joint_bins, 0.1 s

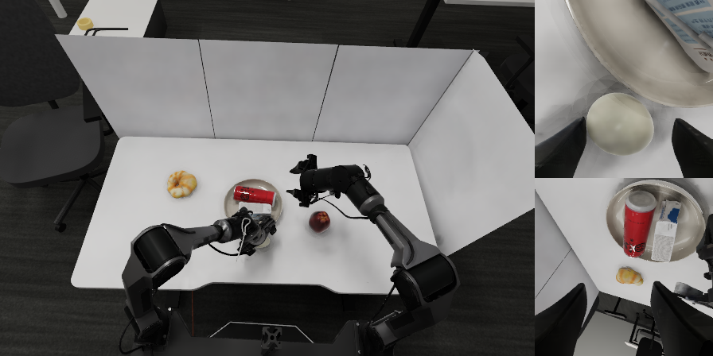R joints 29 95 -80 22 45 106, 369 -61 235, 37 51 -78, -92 12 -36, 52. L joints -48 108 -61 3 31 -94, 260 23 36, 18 -20 -96, 67 -69 27, 68. Camera -83 9 994, 52 1 -85, 5 -100 2

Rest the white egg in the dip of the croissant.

128 128 128 128 128 128 134 128 129 128 128 127 128 173
